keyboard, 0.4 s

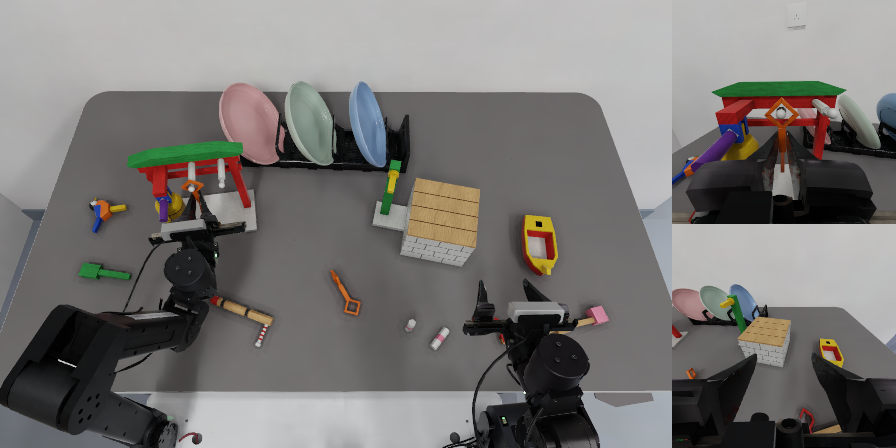R 289 690 231, -3 34 94, 100 1 2, 73. L -258 713 414, -17 0 99, 99 1 17, 9. Camera 880, 1 89 45, 100 -1 0

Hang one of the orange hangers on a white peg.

L> f6 s1 x9
